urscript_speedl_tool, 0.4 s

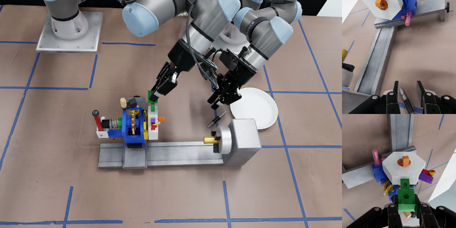R -18 580 389, -56 71 -43, 4 -49 -87, 29. L 184 700 443, -56 71 -43, -23 36 90, 32. Camera 792, 5 87 49, 100 -5 0

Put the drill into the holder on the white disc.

speedl(in_tool([0.000, 0.000, 0.000, 0.00, 0.00, 0.00]), a=5) # right
rq_move(254) # right
speedl(in_tool([-0.040, -0.002, -0.001, -0.02, -0.17, -0.40]), a=5) # left
rq_move(165) # left
